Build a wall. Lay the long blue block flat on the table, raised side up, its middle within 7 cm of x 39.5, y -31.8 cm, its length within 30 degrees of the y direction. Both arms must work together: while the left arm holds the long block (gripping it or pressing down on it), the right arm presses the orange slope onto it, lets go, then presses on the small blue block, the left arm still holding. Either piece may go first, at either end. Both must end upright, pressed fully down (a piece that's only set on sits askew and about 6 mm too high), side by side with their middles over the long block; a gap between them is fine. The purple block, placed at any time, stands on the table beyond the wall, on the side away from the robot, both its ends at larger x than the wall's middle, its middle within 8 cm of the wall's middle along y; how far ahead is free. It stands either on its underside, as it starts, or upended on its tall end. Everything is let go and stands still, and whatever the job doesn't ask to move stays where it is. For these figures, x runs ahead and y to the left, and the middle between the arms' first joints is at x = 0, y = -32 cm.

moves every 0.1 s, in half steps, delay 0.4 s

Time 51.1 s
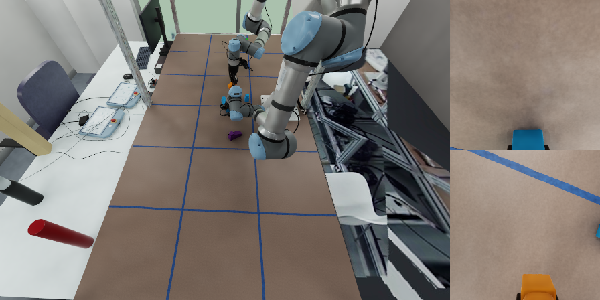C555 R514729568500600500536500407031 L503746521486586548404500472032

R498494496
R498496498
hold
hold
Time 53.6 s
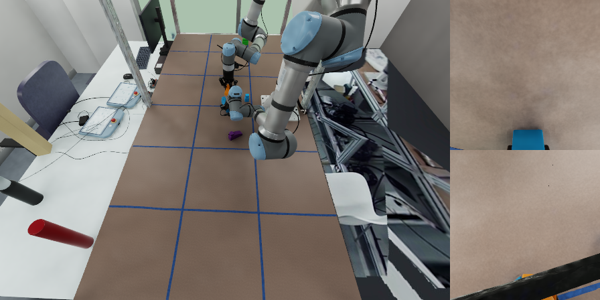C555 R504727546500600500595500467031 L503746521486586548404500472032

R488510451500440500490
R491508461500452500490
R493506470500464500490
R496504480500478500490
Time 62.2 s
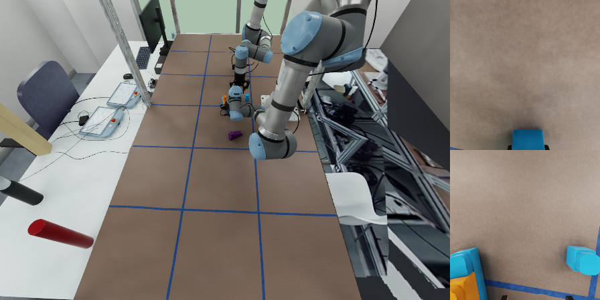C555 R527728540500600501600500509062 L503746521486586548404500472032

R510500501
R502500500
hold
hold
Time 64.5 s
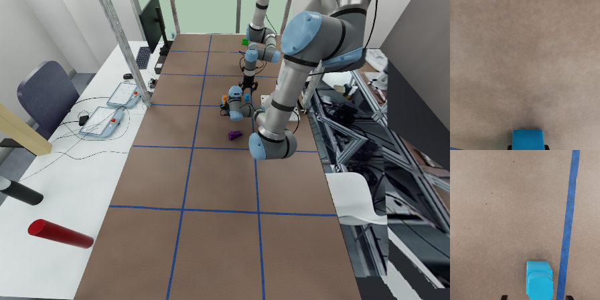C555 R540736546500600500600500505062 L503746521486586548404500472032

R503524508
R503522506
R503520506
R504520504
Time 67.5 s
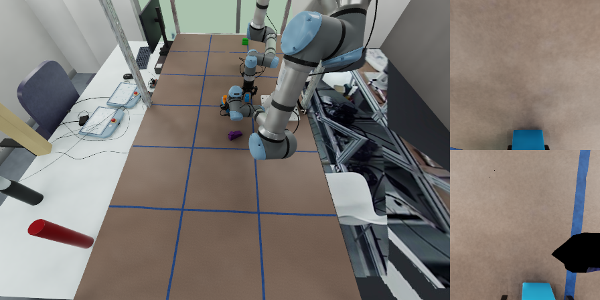C555 R541747549500600500600500505062 L503746521486586548404500472032

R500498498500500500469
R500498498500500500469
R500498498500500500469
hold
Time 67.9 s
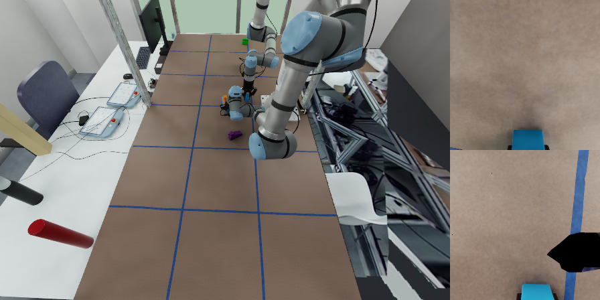C555 R541747549500600500600500504031 L503746521486586548404500472032

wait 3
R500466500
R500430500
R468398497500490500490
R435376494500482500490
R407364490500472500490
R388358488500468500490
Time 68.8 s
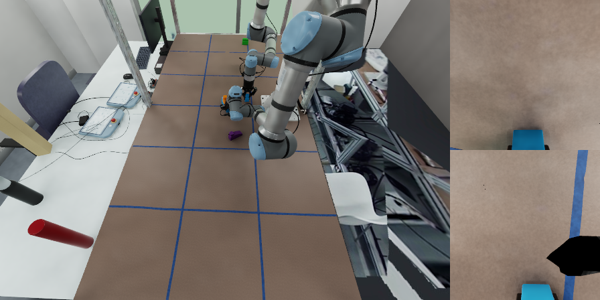C555 R541746549500600500600500504031 L503746521486586548404500472032

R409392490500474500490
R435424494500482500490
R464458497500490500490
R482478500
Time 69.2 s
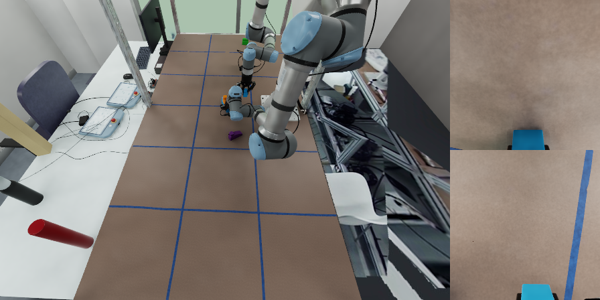C555 R535732548500600500599500510031 L503746521486586548404500472032

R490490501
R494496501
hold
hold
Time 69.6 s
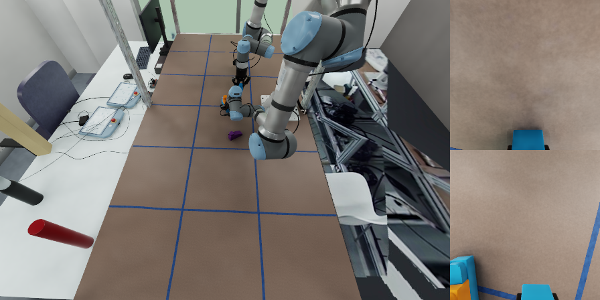C555 R526722547500600500598500519031 L503746521486586548404500472032

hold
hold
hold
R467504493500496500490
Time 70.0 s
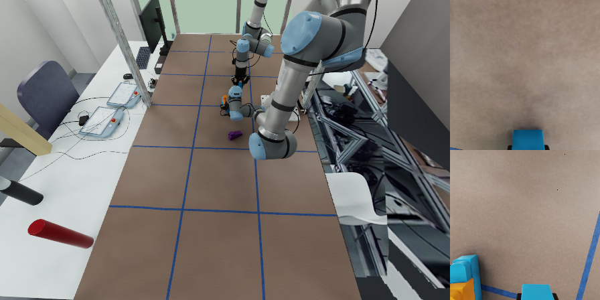C555 R525721547500600500598500520031 L503746521486586548404500472032

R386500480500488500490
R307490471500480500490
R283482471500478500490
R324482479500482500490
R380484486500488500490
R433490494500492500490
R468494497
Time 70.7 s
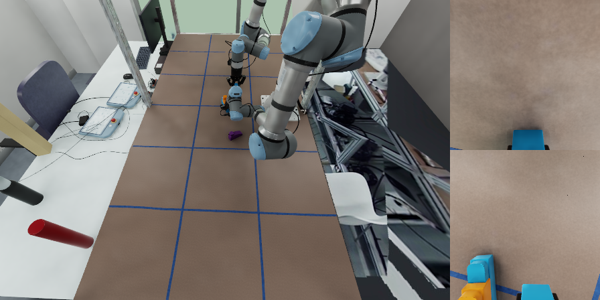C555 R515721545500600500597500524031 L503746521486586548404500472032

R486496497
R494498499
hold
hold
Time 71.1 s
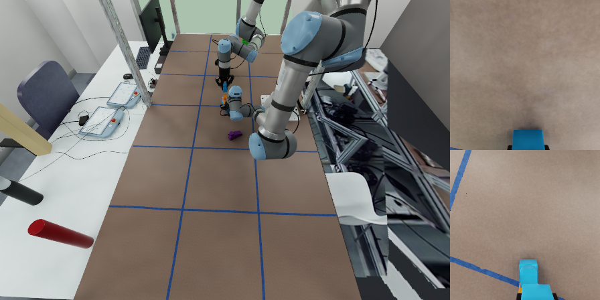C555 R497719543500600500596500530031 L503746521486586548404500472032

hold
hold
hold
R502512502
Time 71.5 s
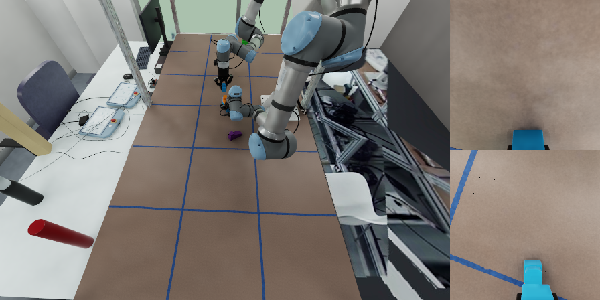C555 R496719543500600500595500531031 L503746521486586548404500472032

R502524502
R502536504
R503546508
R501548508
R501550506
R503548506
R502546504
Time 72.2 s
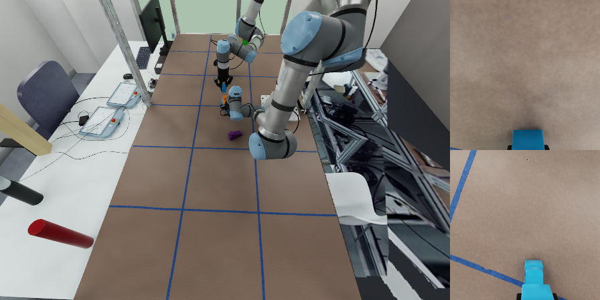C555 R496721543500600500595500531031 L503746521486586548404500472032

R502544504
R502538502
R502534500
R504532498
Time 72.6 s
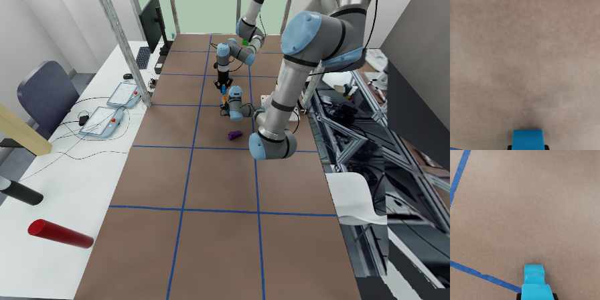C555 R496726543500600500595500531031 L503746521486586548404500472032

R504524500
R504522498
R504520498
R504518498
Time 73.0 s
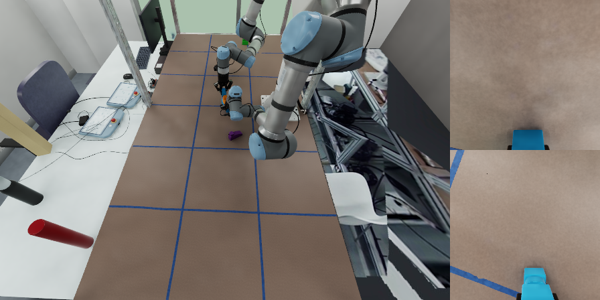C555 R496730543500600500595500531031 L503746521486586548404500472032

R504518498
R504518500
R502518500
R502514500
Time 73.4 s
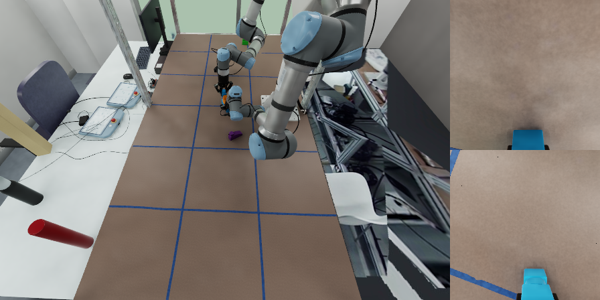C555 R496733543500600500595500530031 L503746521486586548404500472032

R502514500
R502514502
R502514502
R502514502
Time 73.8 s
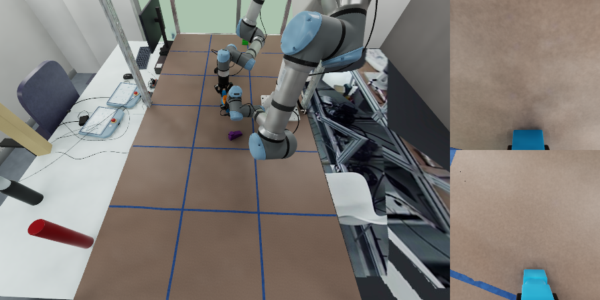C555 R496734543500600500595500530031 L503746521486586548404500472032

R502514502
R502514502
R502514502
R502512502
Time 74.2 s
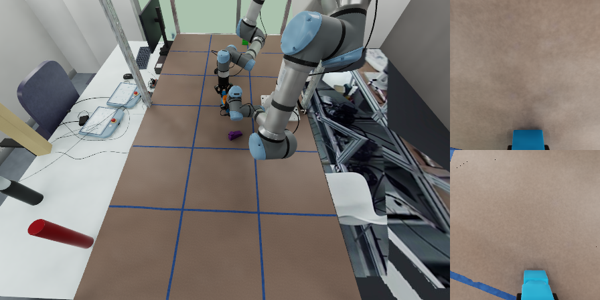C555 R496736542500600500595500530031 L503746521486586548404500472032

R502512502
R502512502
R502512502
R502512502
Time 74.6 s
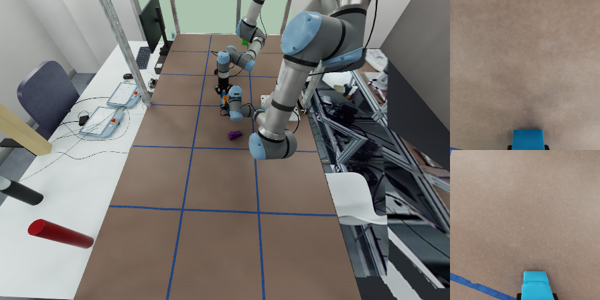C555 R496737542500600500595500530031 L503746521486586548404500472032

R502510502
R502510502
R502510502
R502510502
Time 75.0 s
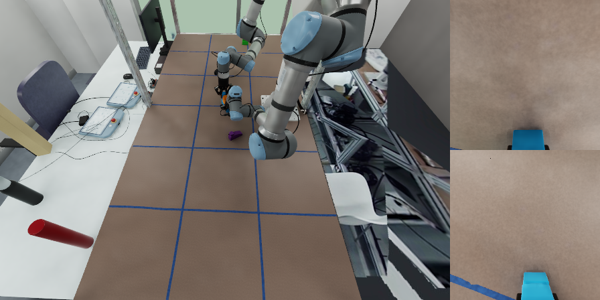C555 R496738542500600500595500530031 L503746521486586548404500472032

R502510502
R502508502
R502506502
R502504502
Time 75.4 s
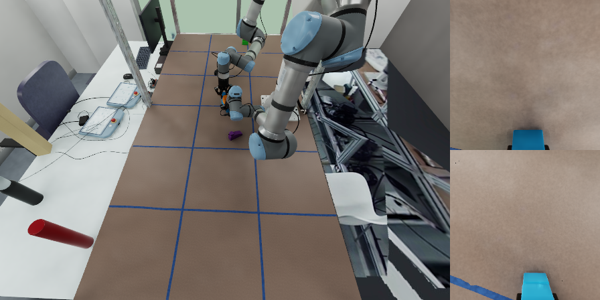C555 R496738542500600500595500530031 L503746521486586548404500472032

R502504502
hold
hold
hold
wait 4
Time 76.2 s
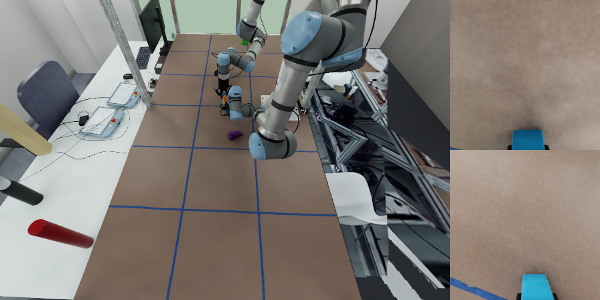C555 R496739543500600500595500531031 L503746521486586548404500472032

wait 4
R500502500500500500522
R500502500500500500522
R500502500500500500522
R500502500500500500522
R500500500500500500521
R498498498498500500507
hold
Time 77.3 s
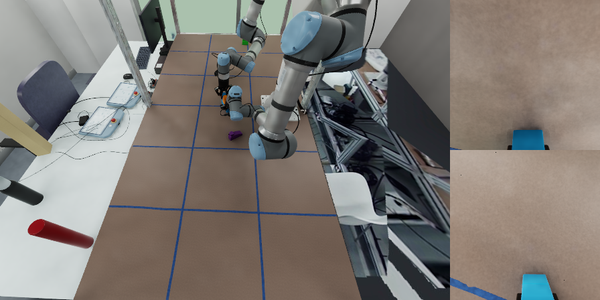C555 R496739543500600500595500530032 L503746521486586548404500472032

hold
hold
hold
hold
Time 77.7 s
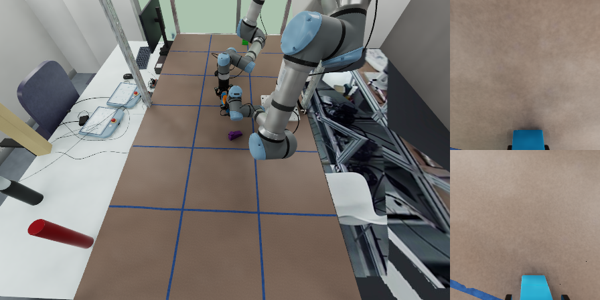C555 R497740543500600500595500530053 L503746521486586548404500472032

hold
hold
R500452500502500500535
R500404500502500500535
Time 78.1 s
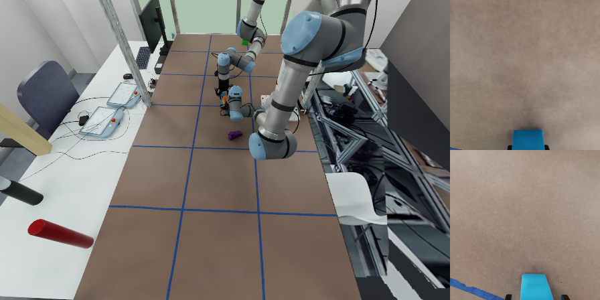C555 R497740543500600500595500531053 L503746521486586548404500472032

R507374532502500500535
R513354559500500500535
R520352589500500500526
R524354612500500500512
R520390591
